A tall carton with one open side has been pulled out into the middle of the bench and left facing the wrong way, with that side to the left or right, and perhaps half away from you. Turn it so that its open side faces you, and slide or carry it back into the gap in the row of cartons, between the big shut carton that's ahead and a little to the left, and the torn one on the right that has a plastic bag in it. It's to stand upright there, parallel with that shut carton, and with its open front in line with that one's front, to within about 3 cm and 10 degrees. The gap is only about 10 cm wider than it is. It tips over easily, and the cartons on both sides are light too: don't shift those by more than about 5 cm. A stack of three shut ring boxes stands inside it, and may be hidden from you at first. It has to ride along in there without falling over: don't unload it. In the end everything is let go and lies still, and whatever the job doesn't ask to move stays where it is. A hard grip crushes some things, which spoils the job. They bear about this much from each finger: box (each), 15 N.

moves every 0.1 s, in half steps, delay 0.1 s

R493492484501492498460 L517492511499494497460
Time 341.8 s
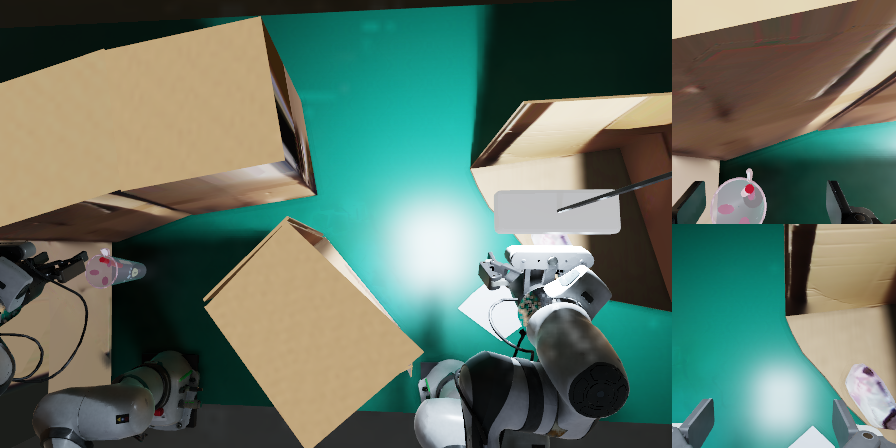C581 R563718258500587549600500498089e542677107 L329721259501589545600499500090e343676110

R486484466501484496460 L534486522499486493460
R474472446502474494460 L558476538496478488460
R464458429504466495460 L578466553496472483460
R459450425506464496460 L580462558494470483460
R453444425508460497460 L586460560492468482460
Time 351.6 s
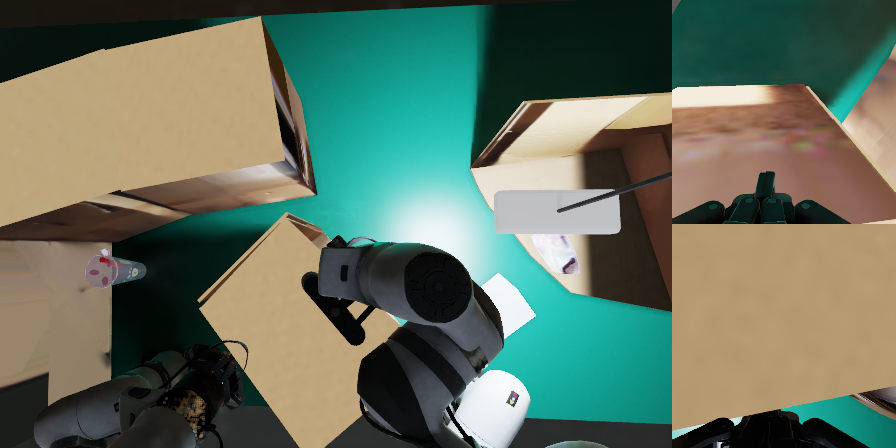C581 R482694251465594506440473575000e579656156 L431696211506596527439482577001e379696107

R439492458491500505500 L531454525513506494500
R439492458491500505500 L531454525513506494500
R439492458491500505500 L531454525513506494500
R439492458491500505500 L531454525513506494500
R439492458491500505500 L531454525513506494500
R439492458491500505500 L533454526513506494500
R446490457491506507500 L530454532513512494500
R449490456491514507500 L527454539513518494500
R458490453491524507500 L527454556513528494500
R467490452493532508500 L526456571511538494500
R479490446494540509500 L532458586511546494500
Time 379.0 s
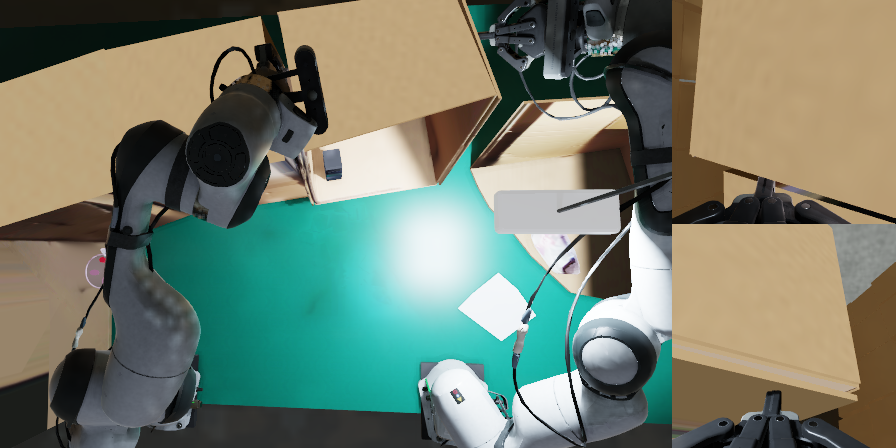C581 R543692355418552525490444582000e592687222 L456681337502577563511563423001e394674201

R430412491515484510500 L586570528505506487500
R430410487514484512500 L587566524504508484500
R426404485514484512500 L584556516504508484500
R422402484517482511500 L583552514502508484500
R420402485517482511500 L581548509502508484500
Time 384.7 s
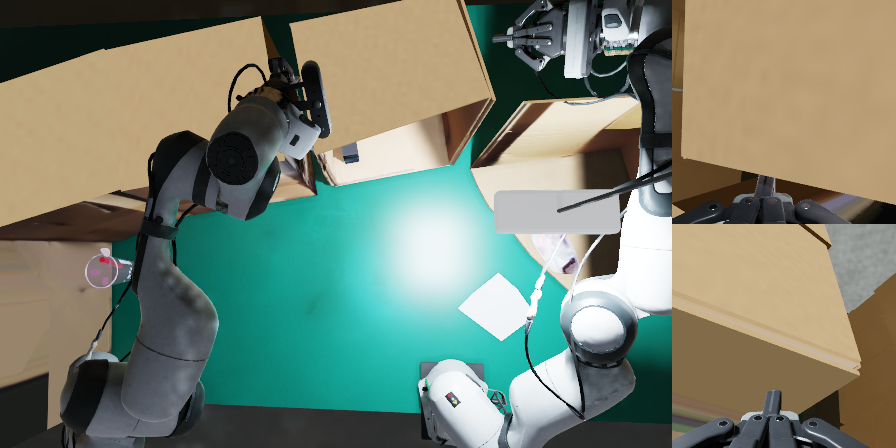C581 R554702360416549523488442581000e591698230 L457702343508576565513563424001e397675196

R498488495 L503502503
R498498495 L503500503
R497502497 L500498504
R499504497 L500498504
R499506497 L500498504
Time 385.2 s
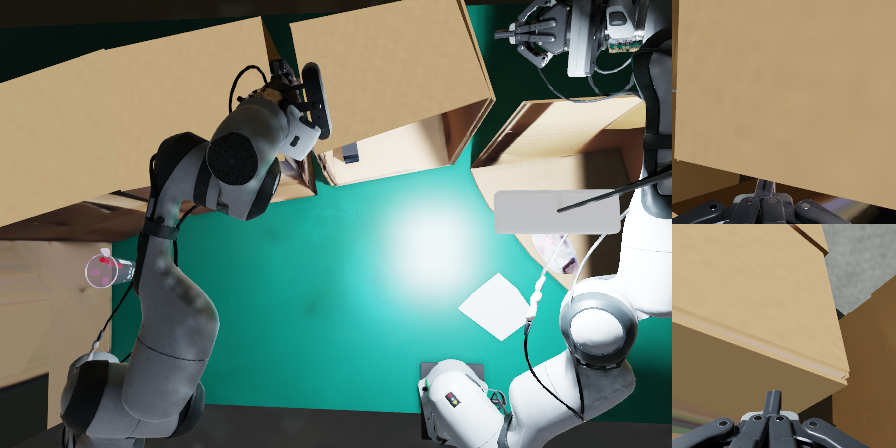C581 R554699359416548523487440579000e590697230 L458703343509576564513563424001e397675196

R501506498 L500498504
R499504497 L499498504
L499498504
L499496502
hold
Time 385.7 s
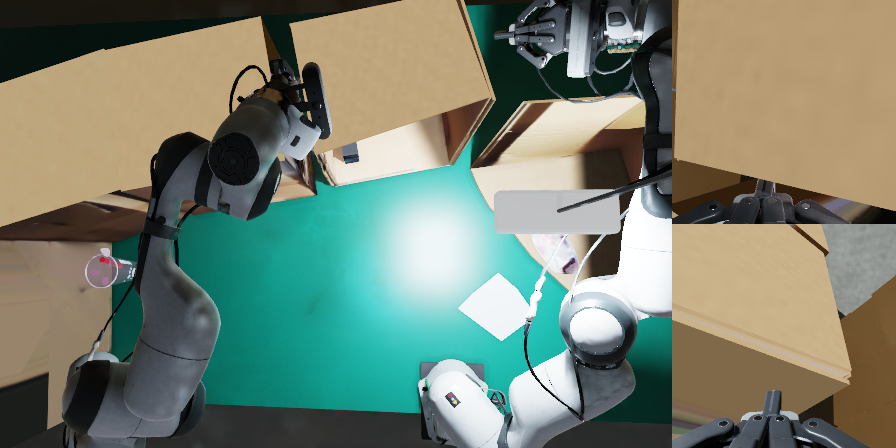C581 R554699359416548523487440579000e590697230 L457703343508576565513564424001e398675196

L502496501
L502498501
hold
hold
hold
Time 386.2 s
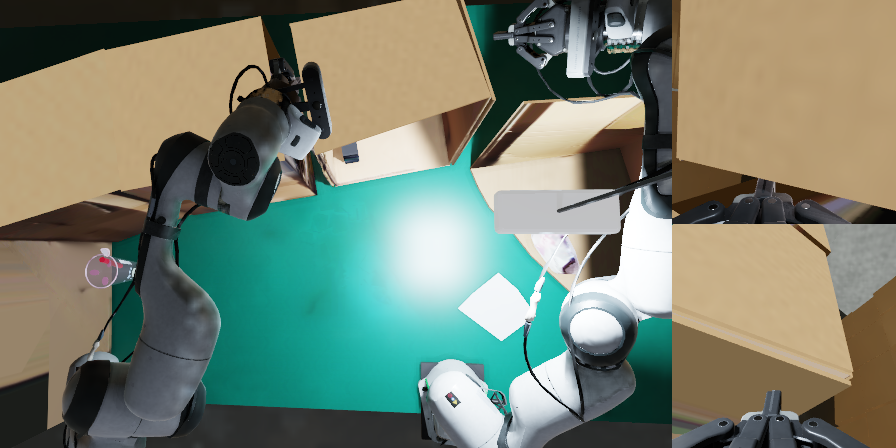C581 R554699359416549523487440579000e590696230 L458703343508576565512564424001e398675196

hold
hold
R499498504
hold
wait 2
R502496501500500500540 L493496497500500500540
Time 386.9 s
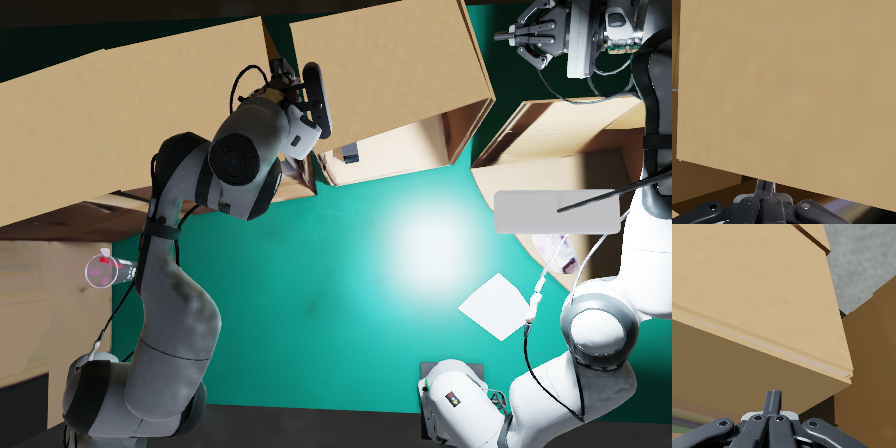C581 R554699359416549523487440579000e590696229 L458703343508576565512564424001e398675196

R506494500500500500540 L486494492500500500540
R511482494500500500540 L486476486500500500540
R519468486500500500540 L487460478500502500540
R527444470499500502540 L496436451498502499540
R531426454497500501540 L499416426496502499540
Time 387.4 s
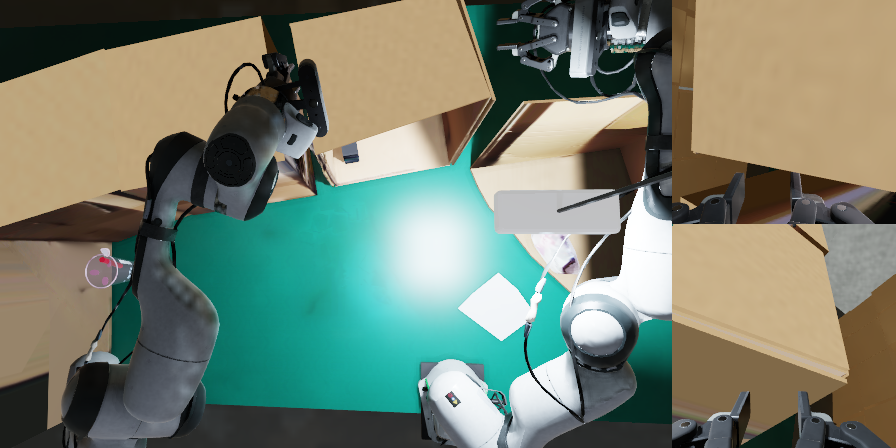C581 R555697359416549524487440579047e591695229 L456699344507574567513566426045e398675194

R529426443497500501536 L504422405494502500539
R523436436496500500523 L504438394494502500527
R516452438493500501509 L500462399494500500515
R505470433491500501500 L497486400494500500500
R498480430491500501500 L495504399491498501500
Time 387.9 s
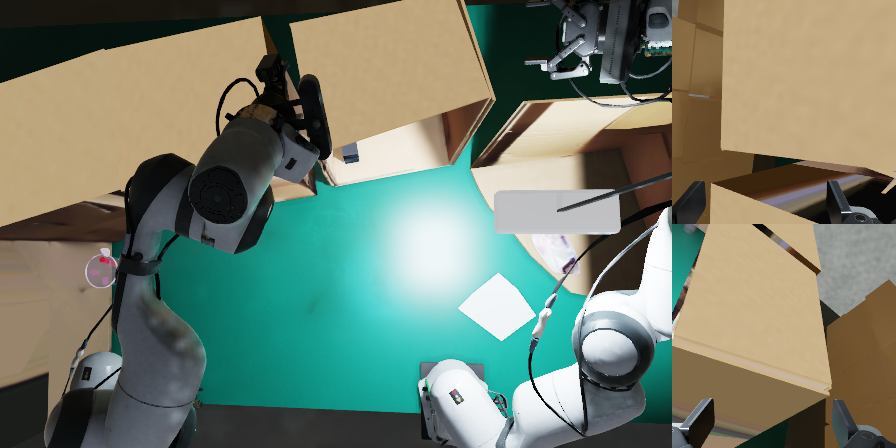C581 R560685351416548525487438577089e594690223 L460683329509573568512567427090e396670185

R494484435491500501500 L493514405491498501500
R494486435492502499500 L494518403491500501500
R491486436494504500500 L493520405491500501500
R492486439494504500500e537478429 L491524410490500503500
R493492452494504500500e529486445 L486530432490500503500
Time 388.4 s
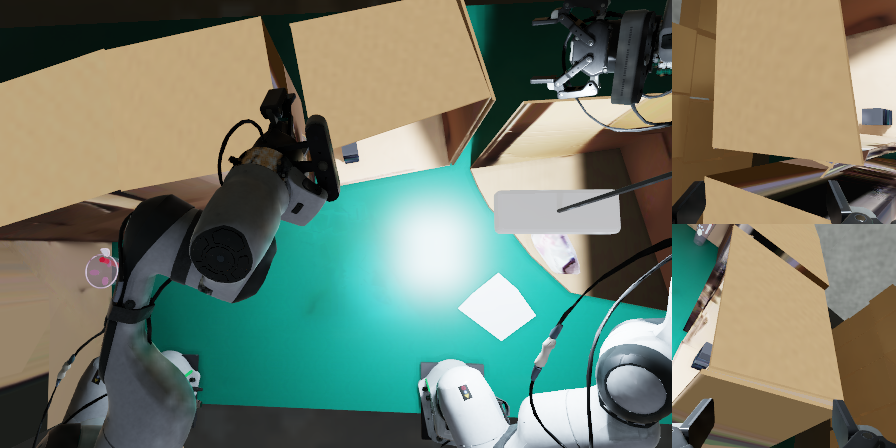C581 R560681340416548524487439578089e600684212 L464678312510572568512567427090e393666173

R493492458493504501500 L484534444490500503500
R494494467496504500500 L482536454490498503500
R494494472496504500500 L482536458490498503500
R495492474 L483536461490498504500
R497490475496504500500 L483536467491498505500
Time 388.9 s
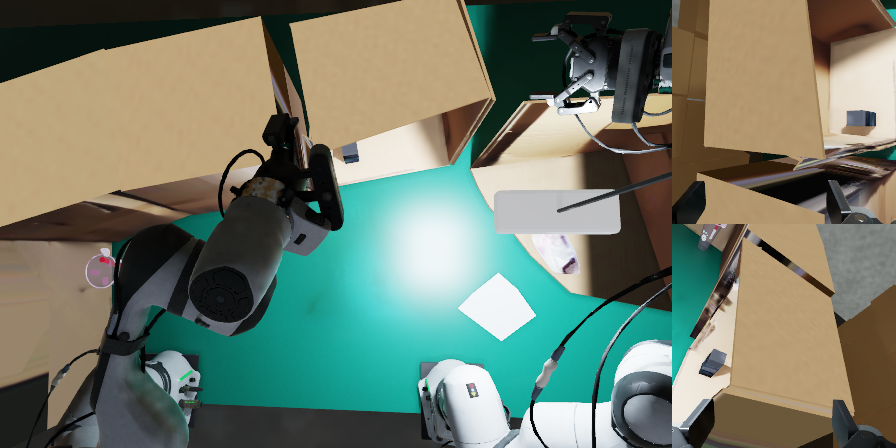C581 R559679333416549523487439578089e604682204 L466676303511573568513567426090e391665165

R497490480496504500500 L481538471491498505500
R497488481495504502500 L480538475492498503500
R497488481495504502500 L479538477492498503500
R499488482 L478538478491498505500
R500488485 L480540481491498505500
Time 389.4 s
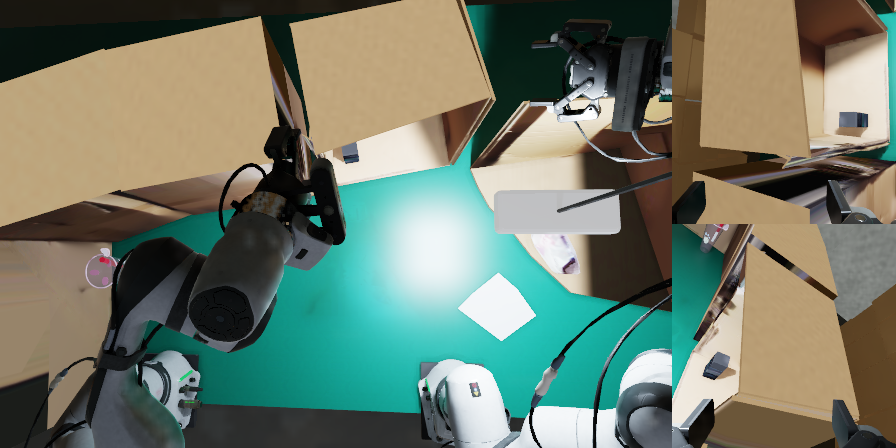C581 R559679330416549523487440579089e605681200 L467675298511573567513566426090e390664162

R500490489 L479542487493498506500
R499490493 L479542494493498506500
R498490495 L477542497493498506500
R498490495 L477542499493498506500
R500492496 L477542499493498506500
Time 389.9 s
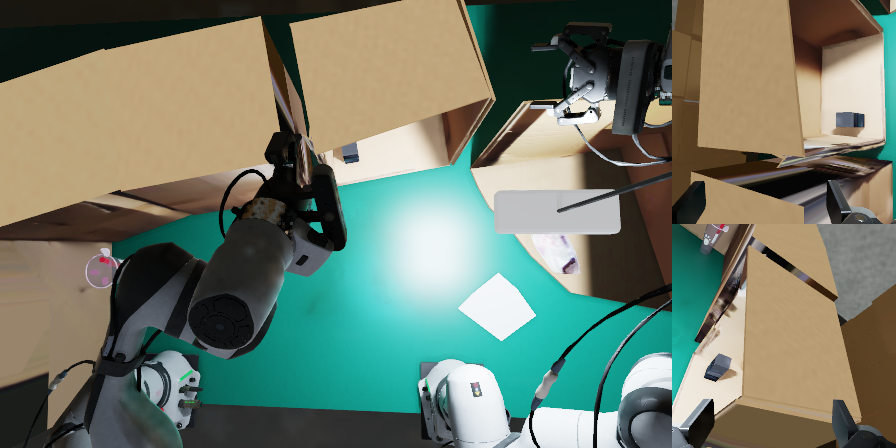C581 R559678329416549523488440579089e605681199 L467675296511573567513566426090e389664161

R501496496 L477542499493498506500
L482536497494500504500
L490524498
L498512499
hold
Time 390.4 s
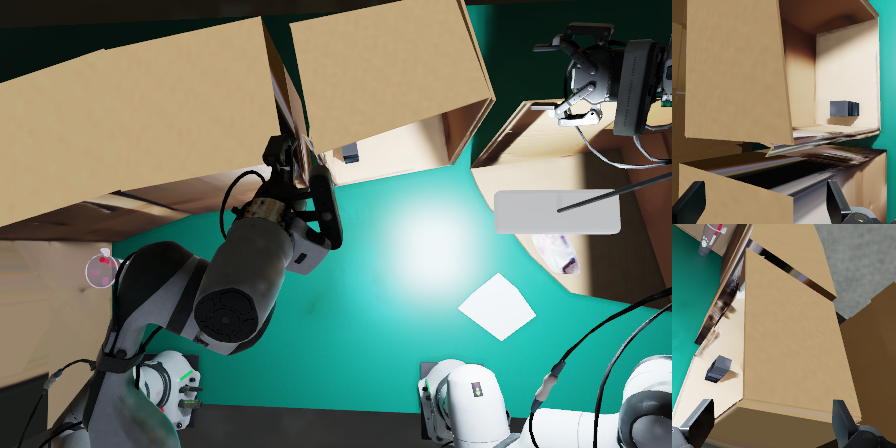C581 R559678328416549524489441580089e605680198 L464680296508575565512564424090e388663161

L506496502
L506496502
L506496502
L504498501
hold
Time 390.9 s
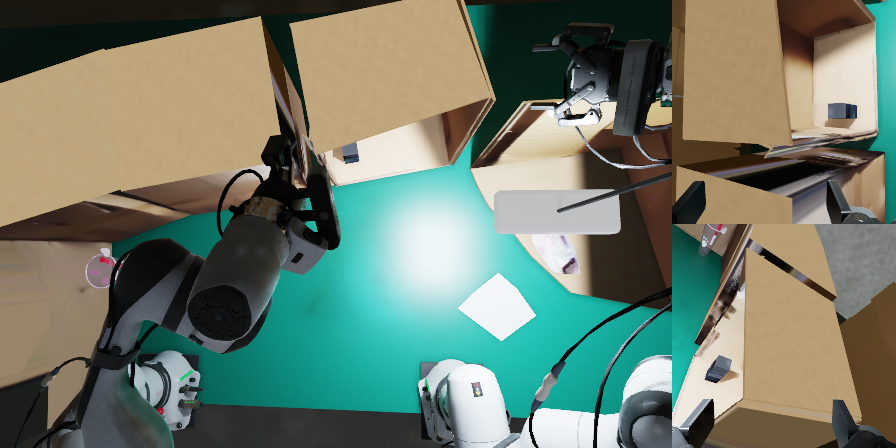C581 R559678328416549524489441580089e605680198 L464680296510576565511564424090e386662161

hold
hold
hold
hold
hold
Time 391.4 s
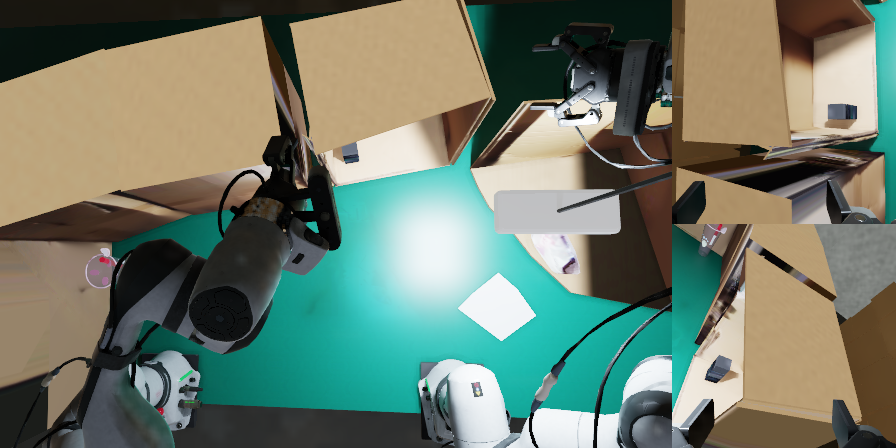C581 R559678328416549524489441580089e605680198 L464680295510576565511564424090e386662161

hold
hold
hold
hold
hold
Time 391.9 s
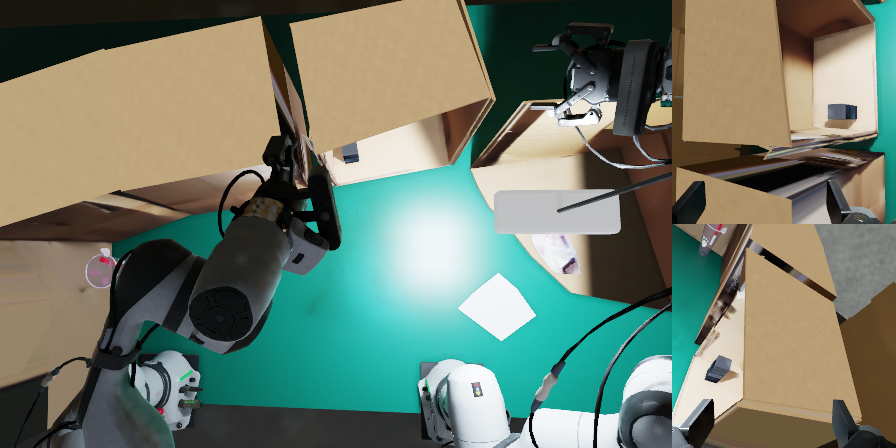C581 R559678328416549524489441580089e605680198 L464680295510576565511564424090e386662161

hold
hold
hold
hold
hold
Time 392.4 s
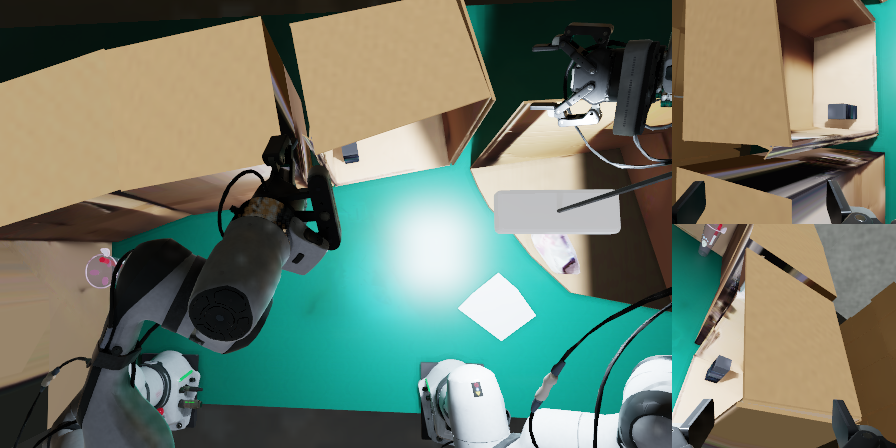C581 R559678328416549524489441580089e605680198 L464680296510576565511564424090e386662161

done
